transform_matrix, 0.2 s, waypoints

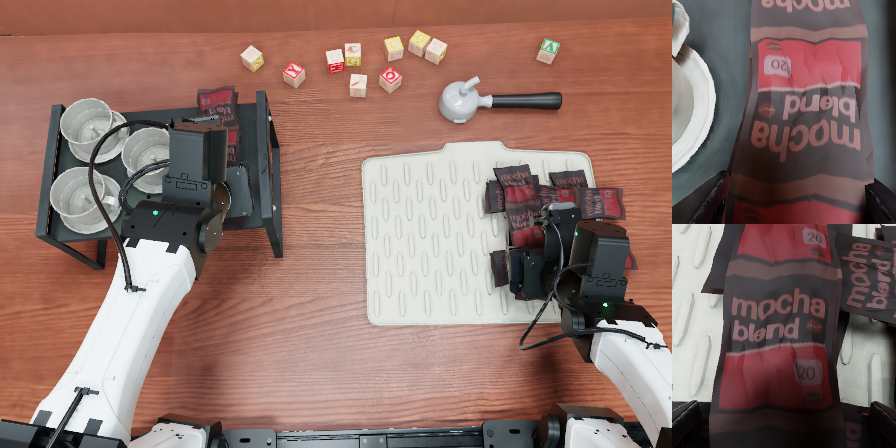R 283 -260 52, 62 6 -78, 9 -100 0, 78. L 367 217 182, 61 8 -78, 10 -99 -2, 57. Camera 25 36 895, 35 2 -94, -3 -100 -3
right matrix: 0.775 0.093 0.625 0.283 0.074 -0.996 0.057 -0.260 0.628 0.002 -0.779 0.052; gripper: 0.078
left matrix: 0.782 0.103 0.615 0.367 0.065 -0.994 0.083 0.217 0.620 -0.025 -0.784 0.182; gripper: 0.057

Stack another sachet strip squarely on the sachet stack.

right matrix: 0.774 0.091 0.627 0.283 0.073 -0.996 0.055 -0.260 0.629 0.003 -0.777 0.052; gripper: 0.037
left matrix: 0.781 0.100 0.616 0.367 0.063 -0.995 0.081 0.217 0.621 -0.024 -0.784 0.182; gripper: 0.074
